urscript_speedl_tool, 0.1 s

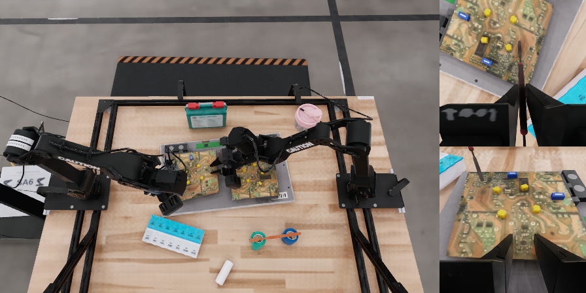R -28 980 367, -80 59 -9, -11 0 99, 23. L -162 907 273, 27 95 14, 50 -2 -86, 6. Camera 1027, -1 91 42, 100 1 0

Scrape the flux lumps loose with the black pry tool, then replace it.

speedl(in_tool([0.000, 0.000, 0.000, 0.00, 0.00, 0.00]), a=5) # right
rq_move(184) # right
speedl(in_tool([-0.009, -0.004, 0.014, 0.04, -0.01, 0.00]), a=5) # left
rq_move(255) # left
